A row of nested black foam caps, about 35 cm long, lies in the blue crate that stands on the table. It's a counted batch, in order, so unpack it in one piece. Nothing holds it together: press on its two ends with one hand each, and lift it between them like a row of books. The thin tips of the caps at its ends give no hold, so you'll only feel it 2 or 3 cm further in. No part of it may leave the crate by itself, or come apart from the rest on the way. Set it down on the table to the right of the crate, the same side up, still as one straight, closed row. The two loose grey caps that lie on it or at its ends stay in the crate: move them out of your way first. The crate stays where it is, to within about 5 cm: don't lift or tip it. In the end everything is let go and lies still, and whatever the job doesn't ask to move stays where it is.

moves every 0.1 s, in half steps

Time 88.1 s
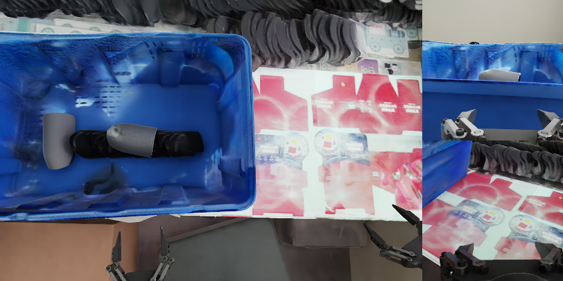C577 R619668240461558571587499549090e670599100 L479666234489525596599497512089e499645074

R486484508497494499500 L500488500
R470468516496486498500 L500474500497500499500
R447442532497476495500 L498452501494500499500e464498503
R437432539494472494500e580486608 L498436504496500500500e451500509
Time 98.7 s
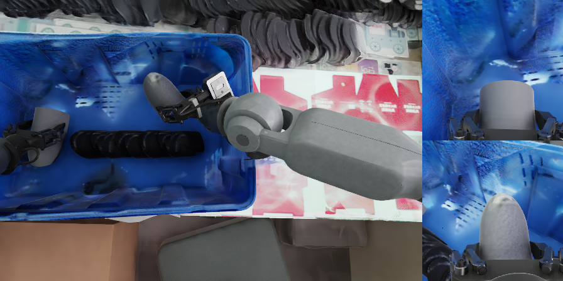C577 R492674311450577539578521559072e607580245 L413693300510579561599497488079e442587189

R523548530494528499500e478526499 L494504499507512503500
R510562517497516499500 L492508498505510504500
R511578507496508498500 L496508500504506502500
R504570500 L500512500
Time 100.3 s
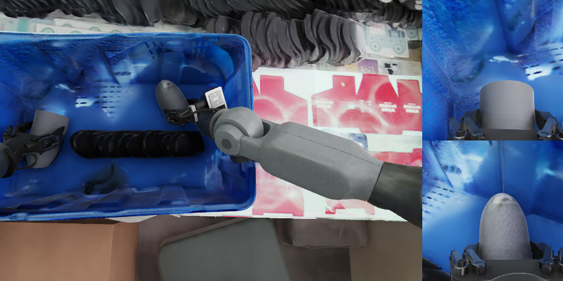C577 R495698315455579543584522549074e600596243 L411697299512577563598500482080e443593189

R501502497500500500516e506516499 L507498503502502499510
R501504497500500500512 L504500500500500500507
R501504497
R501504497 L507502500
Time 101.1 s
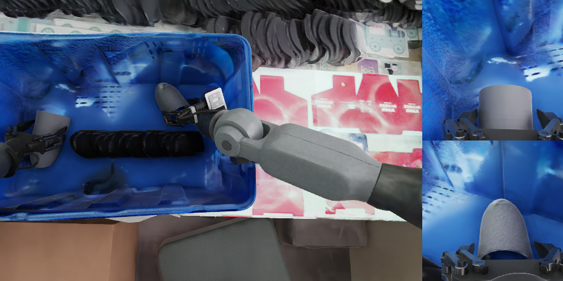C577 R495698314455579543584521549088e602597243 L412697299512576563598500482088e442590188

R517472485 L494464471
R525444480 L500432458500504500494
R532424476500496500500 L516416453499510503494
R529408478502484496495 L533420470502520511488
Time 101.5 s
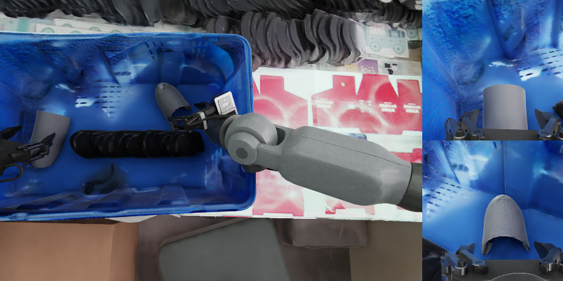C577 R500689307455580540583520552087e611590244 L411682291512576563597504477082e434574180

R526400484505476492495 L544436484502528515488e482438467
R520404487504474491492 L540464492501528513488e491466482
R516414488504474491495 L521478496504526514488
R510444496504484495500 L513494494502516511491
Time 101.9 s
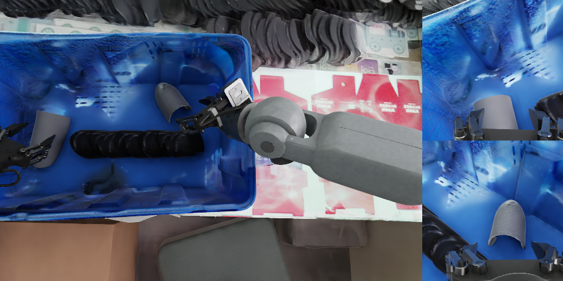C577 R504673303454582534573514566080e618578244 L417675290515577562590515460065e433565177

R509464495502484496494 L513496494500518512490
R511476484502476492495e498438497 L515494493502530518494
R515474486504472491491e492426495 L515492493503532520493
R515474486506470487493 L513494494503532520495
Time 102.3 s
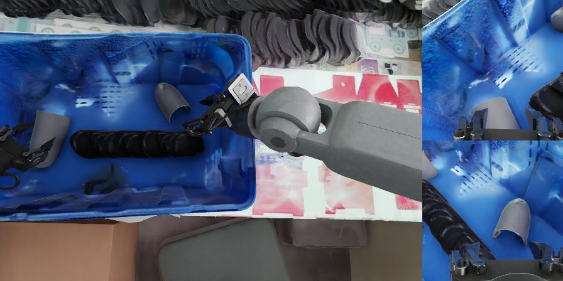C577 R506669300453584526561510579071e618568244 L420674288518578560577527443056e434563177

R514484484504470488490 L515496493501532521493
R509492480503470489493 L513496494501532521495
R513498483503472489490e471440492 L513496494503532520494e502494499
R511500484504470491493e462434488 L510500494503530520500e499496498
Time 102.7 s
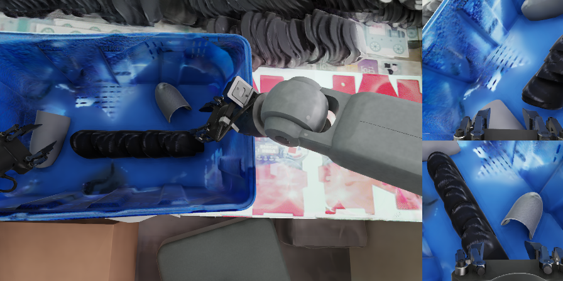C577 R508668294454587516542505590060e615560243 L422674287520580557556538427048e435560179

R516502488506468487490 L511498495504530518495
R515504486506470487493 L511498495503532520500
R511508484504472488490e463464490 L511498495503532520495
R508510483503472489493e459464490 L510500496503530520500
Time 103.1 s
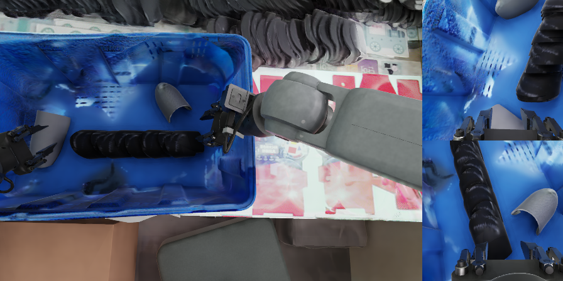C577 R511671290459591509521500598048e609553241 L424673286521581554532546417043e437558180

R509504495504482491500 L506500494500518512500
R506502494503486493493 L507500496501514509500
R505504492501484494494 L505500497502516511500
R505504492501486494500 L508502498501516509500
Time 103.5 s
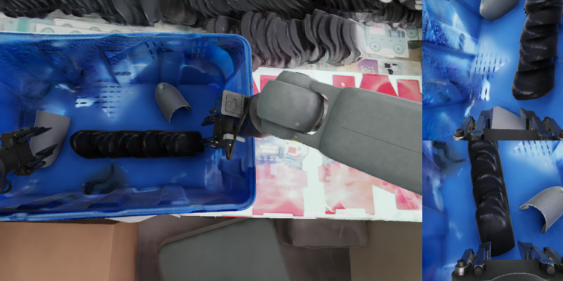C577 R513673287463593505510499600041e605551241 L425673285522583552518549415042e438556181

R504504495502488496500e480486494 L506500499501514509500e499500498
R501500497502492499500e482486494 L502500499501508506500e497500495
R503500498502492496500 L504498500502508503495
R504502495502490496500 L503500498501512506495
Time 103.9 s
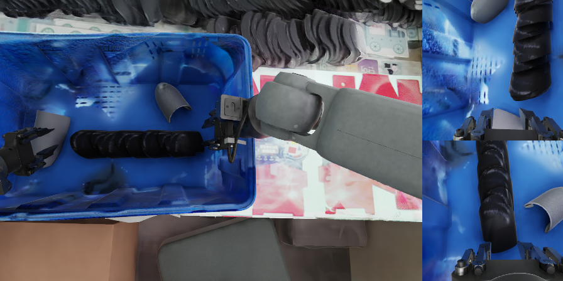C577 R513674286464593503503497600041e602549240 L426674285522583551508550414039e438556181

R503504493501488494500 L503500498501512509500
R501500497501492497500 L504500500500508504500
R497496502
R499496503
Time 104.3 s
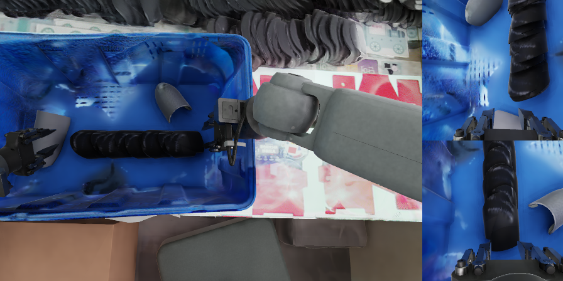C577 R514674285466594502498497600041e601549240 L426674285522584550503551414037e438556181

R499496503
R499496503
R499496503
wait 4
R500518500502500499500 L500522500499500503500
R502536499503500498500 L500544500
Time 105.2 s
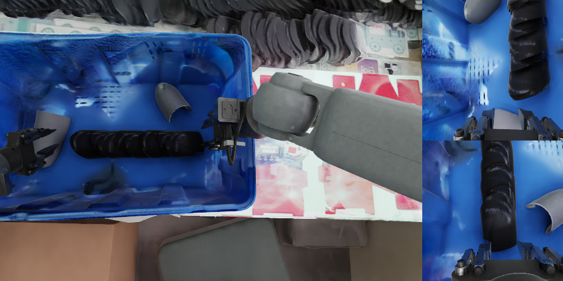C577 R513675286466594504498495600041e600550240 L426676285521584550502551414037e439557182

R502558496504502495500 L502564496499498503500
R503566493504502495500 L499568498
R502570492504500495500 L503570501499500503500
R503568493504500495500 L501570502499498503500
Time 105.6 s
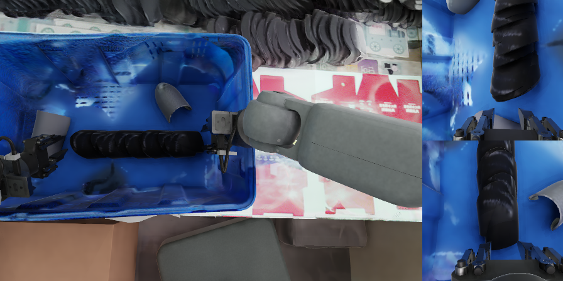C577 R514687287469595508499491600041e597556241 L426690285519584550502551414037e440565186

R495560491e496550512 L515546502499500498500e498538504
R486552492502500499500e500552512 L529522501499504494500e492526495
R478532495500500504500 L530502507502504492500
R476514496500500507500 L528500504502502492500
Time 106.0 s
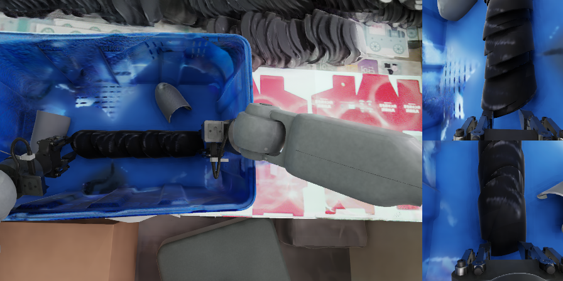C577 R511695286468594509498490599041e596563243 L432695285523584550502551414037e440570187

R473504498500500507500 L526500500500502493500
R475504497499500506500 L528500499500504493500
R483494496 L521490499501502494500
R484482493e515502502 L517482501
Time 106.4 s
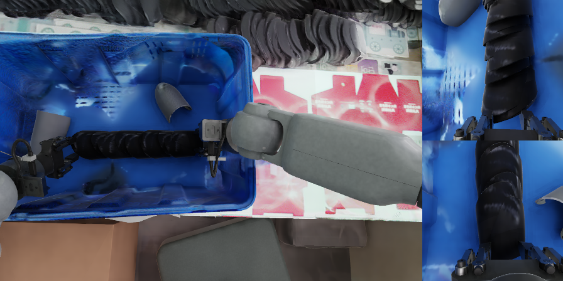C577 R509695287467594510499489599041e596565243 L433695285525583550502551414037e439570186

R486468492499500506500e522494501 L518470503500502496500
R483460492498500508500 L515462502500504496500
R485462495 L517466504501504494500e486490481
R483466496 L515474502e486496481
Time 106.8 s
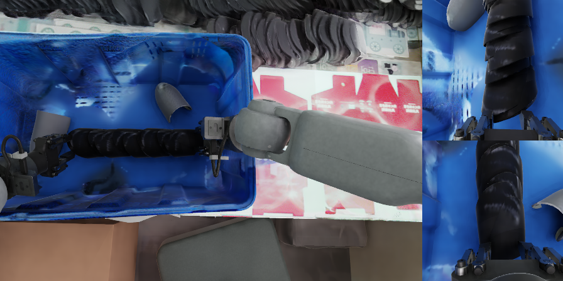C577 R509690286465593509499490599041e599563243 L433689285526583549501550414037e438567184

R487480494 L518486503
R488488496 L518492503
R487492494 L518496503
R487494494 L518496503
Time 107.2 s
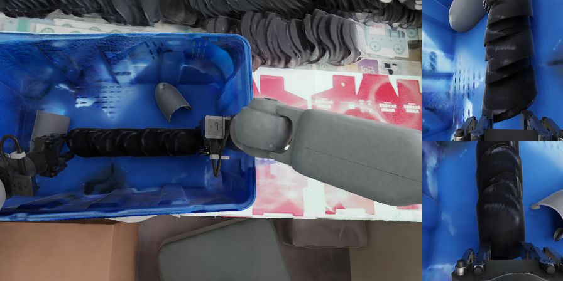C577 R509688286465593510499490599041e600561243 L434687285527583549502551414037e437567183

R487494494 L518496503
R487492494 L515498502
R484492493 L515498502
R484492493 L514498501
R484492493 L514498501
R484492493 L513498502
R484492493 L514498503
R484492493 L514498503
R484492493 L514498503
R484492493 L514498503
R484492493 L514498503
R484478493 L514484503
R484464493 L514468503
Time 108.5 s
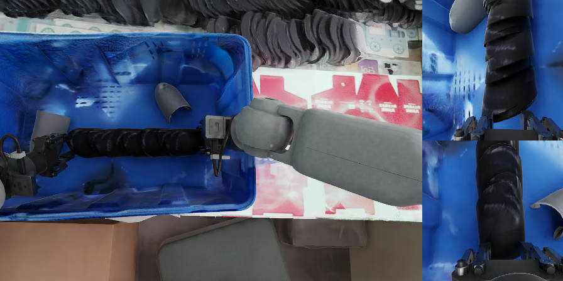C577 R509687286466593509499490599041e600560243 L434686285527583549502550414037e437566182

R483436496500498507500 L514442503501502494500
R482418494500498507500 L513428502500504493500
R483398496500500507500 L512408504502504492500
R482388497501498509500 L513396506502504492500e478468457
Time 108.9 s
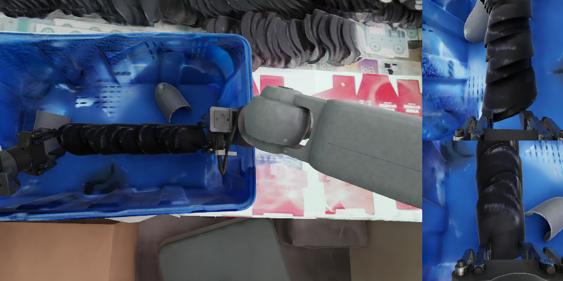C577 R509672286464593509499490600041e604551241 L434671284530582548502550413037e435558177

R488382500501498509500 L518390506502504492500e478470453
R494380499500498507500 L525388506504504491500
R511390498501498506500e530428468 L542398503502502492500
R527400498501496506500e536428464 L556410499502502492500
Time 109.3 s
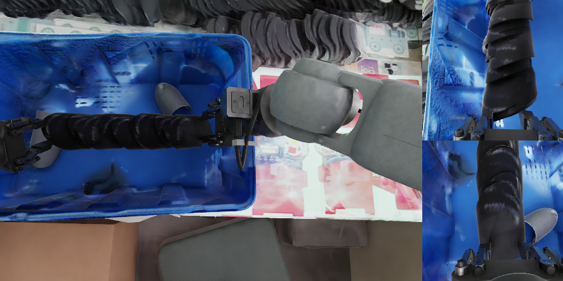C577 R512651285461592508499491600041e611540236 L437650284533581548503550413037e432552169

R545426496502496503500 L573434493503502493500e490476464
R547446497502496503500 L578454490503500493500e489484467
R554468493499494503500 L585474485500502493500
R557476493499496503500e535466474 L587480489500502493500
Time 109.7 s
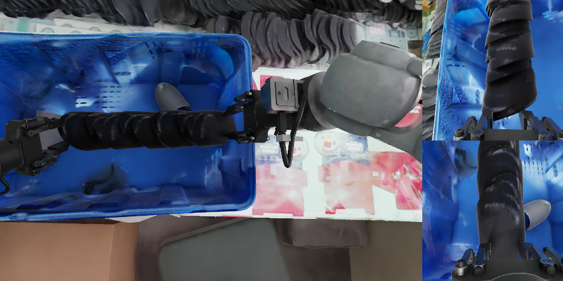C577 R524643285461592507496490599041e620532230 L449643282535580549506550414037e431547163

R560486494500496500500e532466471 L590488487501500494500
R563490492 L591492484
R558492490500496500500 L588494483501502494500e493504488
R558492490498494501500 L587494484500500493500e492508491
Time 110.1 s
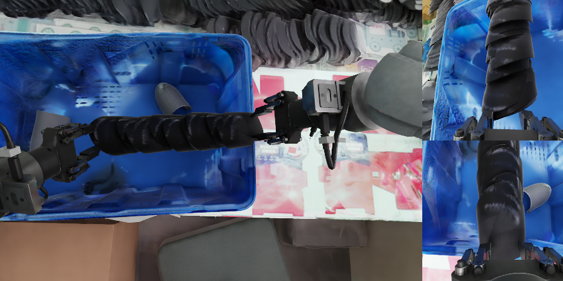C577 R538642285463593507493490599041e628528226 L464642280535579550508551414037e430546161

R559492492 L589496485500500493500
R557494493501496502500 L588496483
R556494492500496500500 L587494484501502494500
R556492489498496501500 L588492483
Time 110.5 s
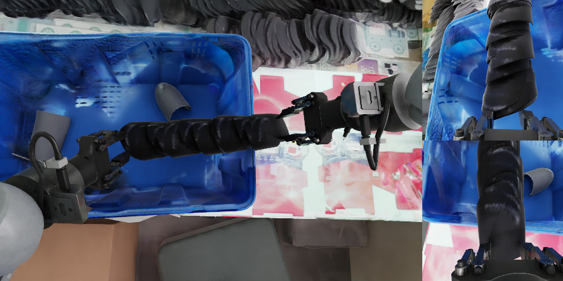C577 R552642284465593506490490599041e636527222 L478642277536578551511551415037e431546161

R555494490499494503500 L587494484501500497500
R558494490501494502500 L587494484501500497500e501510509
R559494489 L588494483501502494500e499514510
R555494490498496501500 L586494483500502493500
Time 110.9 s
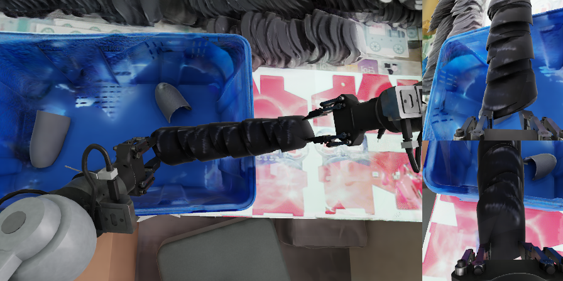C577 R567642284466594505487489599041e645526217 L492642274536577552514551415037e431546163

R555494490 L585496481500500496500
R556494492500496500500 L586496483
R555496490500496500500 L585496481500502496500e506512522
R552494489499494503500e546516476 L583496482501500494500e506516525
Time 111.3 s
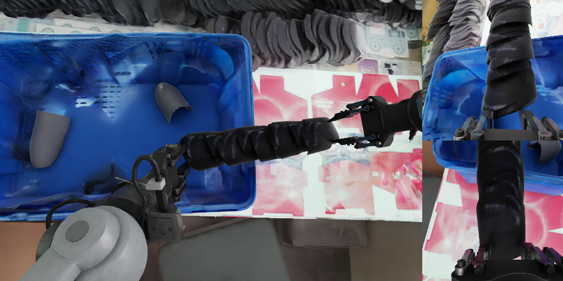C577 R580642283468595505484490598041e652527212 L506642272536577553516551415037e433547168

R555494490499494503500e550518474 L586496483
R553496491 L585496481501502497500
R551496492499496503500 L584494484500500496500
R554494493500496500500 L586494483
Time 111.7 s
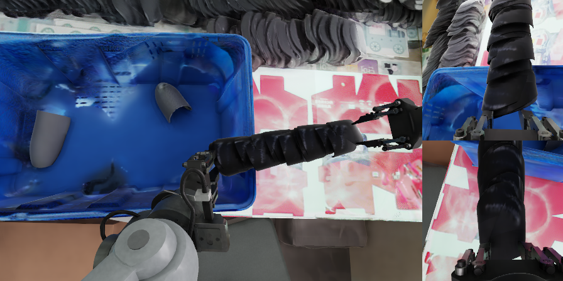C577 R592642282469595504481490598041e660530208 L519642269535576554519550416037e436547173

R551494492500496500500 L584494484502502496500
R551494492 L584494484
R553496491499494503500e542522472 L585494481501500494500e540484541
R551496492499494503500e540524473 L583492482e546476540
